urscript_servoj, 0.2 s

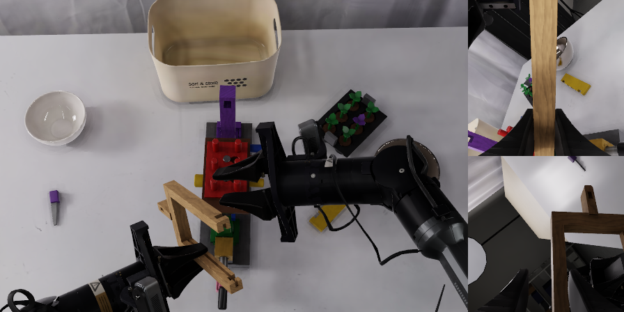R joints 11 89 -67 75 59 29, 297 -6 290, 15 92 -37, -63 -20 -75, 31. L joints -30 76 -19 48 -50 22, 228 39 199, 45 -86 -22, -65 -15 -74, 14. Camera -3 -4 968, 45 -1 -89, -3 -100 0
servoj([0.1886, 1.5491, -1.1666, 1.3081, 1.0333, 0.5149]) # right
rq_move(176) # right
servoj([-0.5214, 1.3205, -0.3394, 0.8399, -0.8760, 0.3765]) # left
rq_move(219) # left

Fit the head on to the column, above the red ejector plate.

rq_move(177) # right
servoj([-0.5111, 1.3222, -0.3520, 0.8371, -0.8991, 0.3760]) # left
rq_move(255) # left
